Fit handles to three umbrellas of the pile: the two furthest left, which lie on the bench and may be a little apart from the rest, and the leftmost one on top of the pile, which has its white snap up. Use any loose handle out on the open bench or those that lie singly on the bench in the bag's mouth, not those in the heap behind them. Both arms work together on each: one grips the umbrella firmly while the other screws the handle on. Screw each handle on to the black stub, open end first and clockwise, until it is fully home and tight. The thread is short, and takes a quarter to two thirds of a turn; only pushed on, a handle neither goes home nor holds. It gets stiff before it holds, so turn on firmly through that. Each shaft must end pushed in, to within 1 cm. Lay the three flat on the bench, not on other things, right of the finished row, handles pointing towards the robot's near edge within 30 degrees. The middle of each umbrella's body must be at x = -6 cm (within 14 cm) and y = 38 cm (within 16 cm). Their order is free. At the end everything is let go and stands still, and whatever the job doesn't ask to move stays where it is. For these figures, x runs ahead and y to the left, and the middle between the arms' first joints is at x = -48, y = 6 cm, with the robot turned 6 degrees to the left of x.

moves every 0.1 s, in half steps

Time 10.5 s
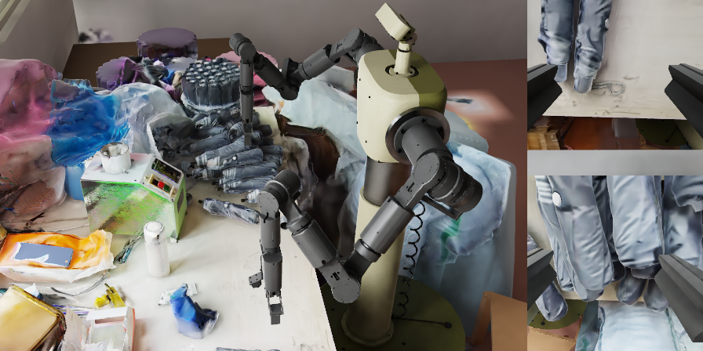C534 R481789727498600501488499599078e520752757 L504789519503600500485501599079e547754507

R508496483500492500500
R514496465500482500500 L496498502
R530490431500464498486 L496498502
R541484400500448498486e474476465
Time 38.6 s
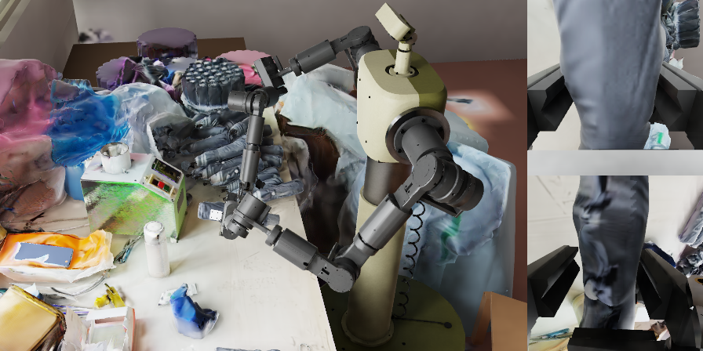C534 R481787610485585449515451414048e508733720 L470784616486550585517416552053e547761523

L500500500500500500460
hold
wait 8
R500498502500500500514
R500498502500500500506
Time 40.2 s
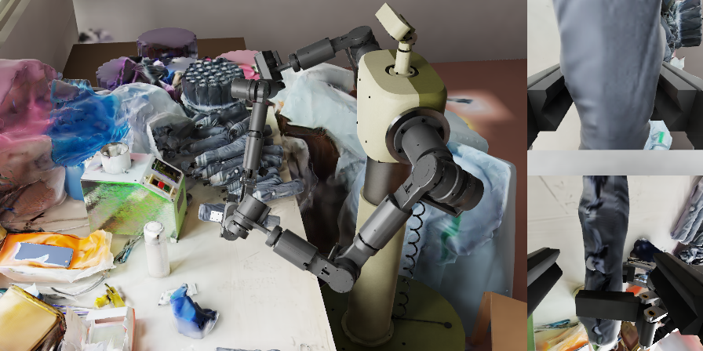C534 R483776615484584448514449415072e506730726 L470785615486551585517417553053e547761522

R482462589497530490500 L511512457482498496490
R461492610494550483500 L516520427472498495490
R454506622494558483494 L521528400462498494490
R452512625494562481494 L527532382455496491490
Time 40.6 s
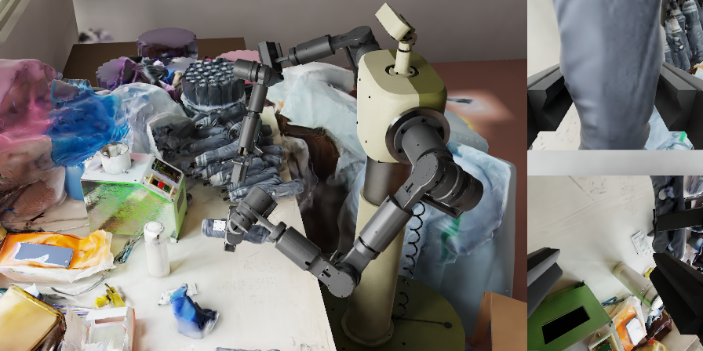C534 R476773638475583451476445420069e506730743 L474790597487570570511431571053e546757514

R451512627494560481490 L528532376455496491490
R451512627496560481495 L528532374455496491490
R452512625494560481494e523512567 L528532374453496491490
R454510626494560481500e525510563 L528532374453496491490e490474479
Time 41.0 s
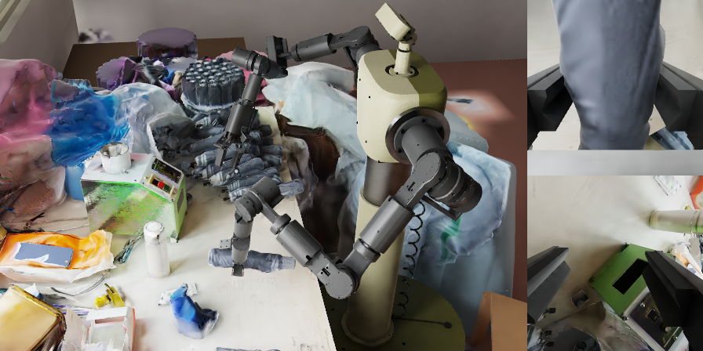C534 R465775664467585460436448444060e510732759 L481797570492591542505459591053e543750505

R453512628494562479493 L528532374455496491490e494480483
R454510626494562481500 L528532376455496491490
R452512623494562483493 L525536388459496491490
R448516621492562483495 L521542402463496492490
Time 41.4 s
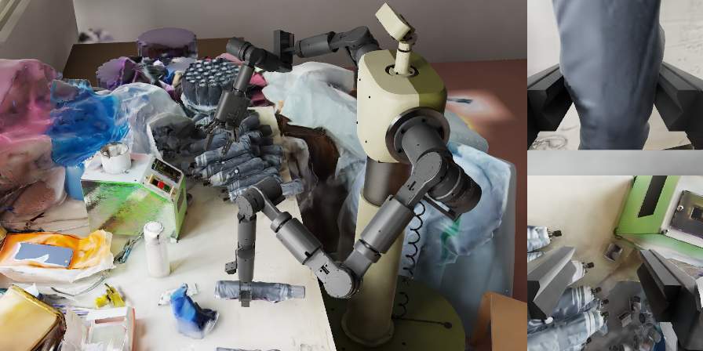C534 R454777690462588472411457484052e515732770 L487805545498599510500490599053e543747502

R441520612490562485500 L515556435476498495490
R436526607489562489500 L508568465488500497490
R426534600487562492500 L504574484494500497490
R419538595487562494500 L500576496
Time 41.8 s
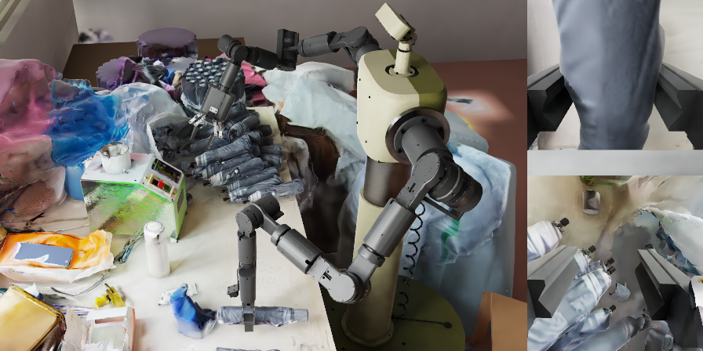C534 R439783712458589482412465531050e519733775 L488820538501600501499499600053e546750501

R419540594487562494500 L502556500
R417540591484562496500 L502534500
R420544582486558496500 L500520500
R423548574488552497500 L500514500
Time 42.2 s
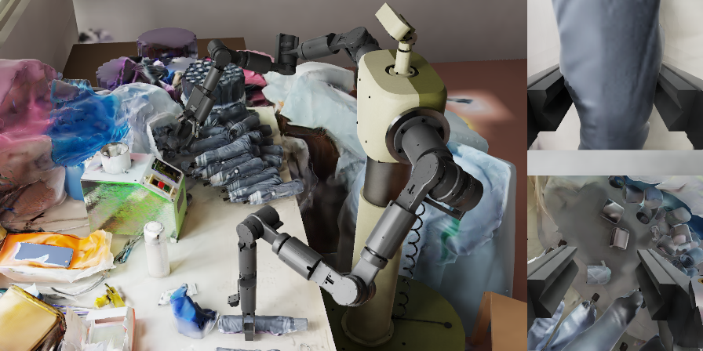C534 R421792732455589492434473571050e518736772 L488827537500600501499499600053e547753502

R437562543492532499500 L500508500
R450574516496514500500
R470558503498506498500
R482538498
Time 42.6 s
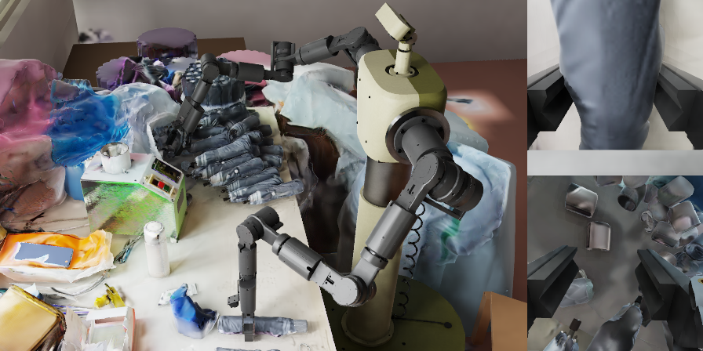C534 R411806736455589495442475578050e516739765 L488827537500600501499499600053e548753502

R492520499
R500504500
hold
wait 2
R498512498496500500500
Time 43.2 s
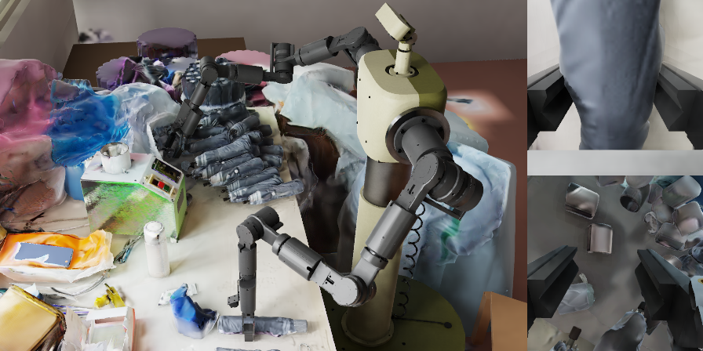C534 R410807736455589494442476578050e515739763 L488827537500600501499499600053e548753502

R494524495492500499500
R487544490486500500500 L500500500500500500506
R483560486480498500500 L500498500
R485548488486500498500 L500482500500500500520
